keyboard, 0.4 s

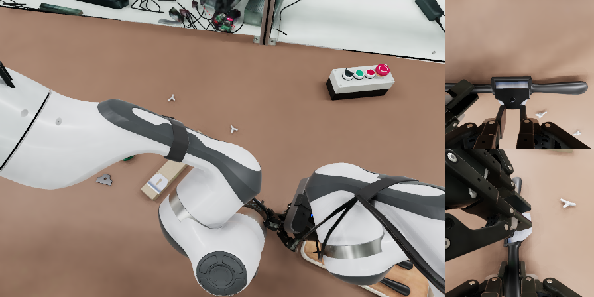R 135 755 185, -51 82 25, 44 0 90, 19. L 82 723 221, 24 82 53, -89 -3 46, 21. Camera 771, 0 89 46, 100 0 0

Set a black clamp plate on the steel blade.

R> x19 L> d1 f8 w2 x21
